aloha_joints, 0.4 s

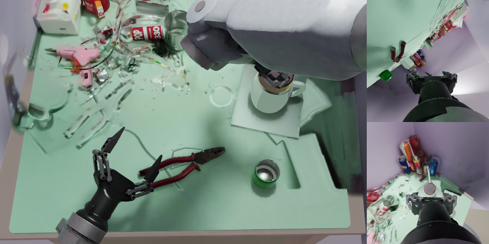R joints 57 84 -117 91 -151 26 54, 562 -193 215, 29 -40 -87, -81 -59 0, 101. L joints 94 -67 -12 -103 -148 24 13, 424 57 152, 84 -53 10, 34 68 65, 101. Camera 89 -17 1030, 39 -1 -92, -2 -100 0
[1.641, -1.171, -0.217, -1.795, -2.578, 0.410, 0.219, 0.99, 0.996, 1.461, -2.046, 1.590, -2.633, 0.452, 0.946, 0.99]

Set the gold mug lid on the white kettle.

done
